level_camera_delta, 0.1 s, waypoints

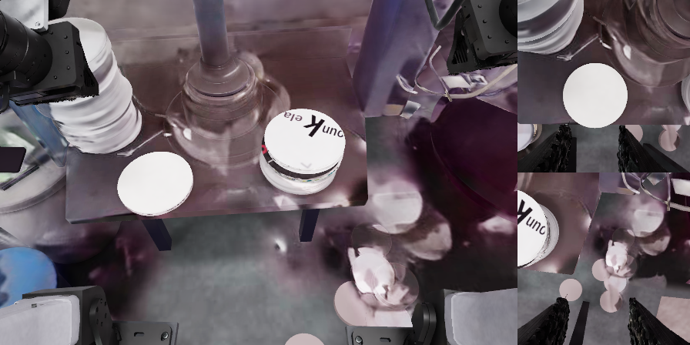R 249 266 351, -3 91 42, 98 -4 17, 40. L -226 296 342, 10 86 51, 99 -15 6, 32. Camera 552, -1 81 58, 100 1 0

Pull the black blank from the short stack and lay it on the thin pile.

R486510508498483493499 L532506502513492480499
